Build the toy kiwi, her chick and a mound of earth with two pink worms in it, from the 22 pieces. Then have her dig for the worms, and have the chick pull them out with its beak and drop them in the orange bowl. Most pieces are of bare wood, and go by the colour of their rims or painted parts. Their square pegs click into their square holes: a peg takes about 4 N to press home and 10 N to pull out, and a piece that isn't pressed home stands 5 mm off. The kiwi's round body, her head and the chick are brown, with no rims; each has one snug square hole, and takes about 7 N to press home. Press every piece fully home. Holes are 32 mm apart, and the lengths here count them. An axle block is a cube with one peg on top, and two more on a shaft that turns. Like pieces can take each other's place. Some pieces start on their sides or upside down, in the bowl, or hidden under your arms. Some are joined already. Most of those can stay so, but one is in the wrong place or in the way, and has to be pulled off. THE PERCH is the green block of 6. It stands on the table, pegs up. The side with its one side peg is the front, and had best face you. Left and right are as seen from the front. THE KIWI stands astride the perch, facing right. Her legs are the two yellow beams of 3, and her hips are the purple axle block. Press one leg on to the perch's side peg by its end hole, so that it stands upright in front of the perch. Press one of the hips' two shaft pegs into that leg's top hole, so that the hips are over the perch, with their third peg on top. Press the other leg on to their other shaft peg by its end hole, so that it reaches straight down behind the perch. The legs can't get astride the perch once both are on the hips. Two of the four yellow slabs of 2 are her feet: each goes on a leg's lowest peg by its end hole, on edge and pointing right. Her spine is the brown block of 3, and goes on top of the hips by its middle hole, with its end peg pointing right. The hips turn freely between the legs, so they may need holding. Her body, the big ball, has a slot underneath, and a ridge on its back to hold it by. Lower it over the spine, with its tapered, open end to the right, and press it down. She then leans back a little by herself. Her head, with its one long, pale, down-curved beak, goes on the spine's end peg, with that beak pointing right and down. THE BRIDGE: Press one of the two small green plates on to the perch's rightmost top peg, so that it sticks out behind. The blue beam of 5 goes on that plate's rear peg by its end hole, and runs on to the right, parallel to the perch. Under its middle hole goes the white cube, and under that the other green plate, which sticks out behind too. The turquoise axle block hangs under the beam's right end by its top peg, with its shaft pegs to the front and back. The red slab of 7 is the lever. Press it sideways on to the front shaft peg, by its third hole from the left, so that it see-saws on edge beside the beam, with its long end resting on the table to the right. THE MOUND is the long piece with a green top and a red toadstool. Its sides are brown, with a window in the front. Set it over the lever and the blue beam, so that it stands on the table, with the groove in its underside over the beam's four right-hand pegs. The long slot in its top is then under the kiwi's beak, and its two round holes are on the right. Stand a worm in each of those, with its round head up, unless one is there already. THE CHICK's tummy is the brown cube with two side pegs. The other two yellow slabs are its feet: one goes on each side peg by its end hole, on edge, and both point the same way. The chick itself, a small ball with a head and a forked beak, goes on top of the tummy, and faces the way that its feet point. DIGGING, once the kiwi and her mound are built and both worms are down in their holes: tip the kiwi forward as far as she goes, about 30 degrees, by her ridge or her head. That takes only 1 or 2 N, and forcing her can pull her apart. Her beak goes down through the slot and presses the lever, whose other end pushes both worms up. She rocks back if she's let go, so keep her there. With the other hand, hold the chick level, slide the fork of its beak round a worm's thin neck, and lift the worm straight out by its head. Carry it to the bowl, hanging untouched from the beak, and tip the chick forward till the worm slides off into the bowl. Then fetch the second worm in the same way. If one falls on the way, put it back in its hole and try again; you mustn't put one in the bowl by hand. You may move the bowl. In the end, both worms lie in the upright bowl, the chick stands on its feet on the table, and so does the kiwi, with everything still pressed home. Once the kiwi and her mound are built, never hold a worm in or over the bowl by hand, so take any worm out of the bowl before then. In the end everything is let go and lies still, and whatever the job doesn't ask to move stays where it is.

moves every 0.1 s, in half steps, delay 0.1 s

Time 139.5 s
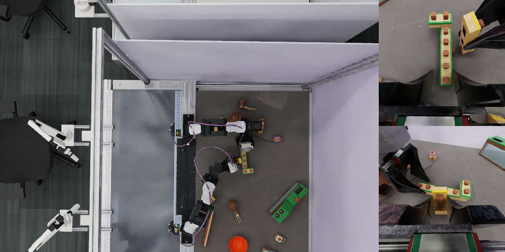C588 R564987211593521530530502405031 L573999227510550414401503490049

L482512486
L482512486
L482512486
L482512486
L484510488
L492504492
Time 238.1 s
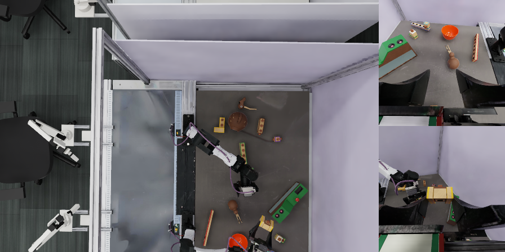C588 R585905136544493589588486455063 L568967159507528404401495491071

R555538467498518496490 L487570462537484529500
R539556457498518496490 L483578466543482529500
R525546462498516492490 L488566476536484525500
R511566456498516494490 L480566478538484523500
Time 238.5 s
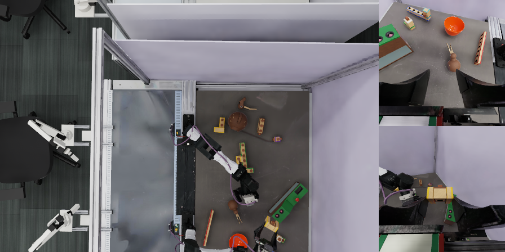C588 R592909134548494588587487452063 L568973150511542410402489483071

R499576454498516494490 L476566488540484521500
R489582452498516494490 L478564486540484519500
R477576454498516490490 L470564487542484517500
R465560459496516484490 L464566491544484515500
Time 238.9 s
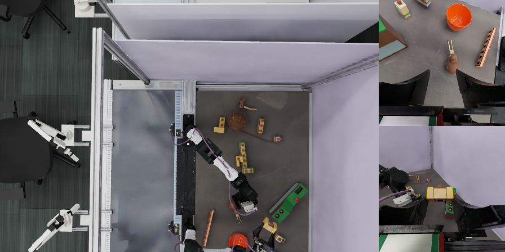C588 R592924129553496585584492447063 L566978145513556418404488476071

R457548463494514480490 L464566497544484515500
R467520473494512480490 L474554506534488513500
R470514475494510480490 L474552512534488511500
R472514481494508482490 L474548516534488509500
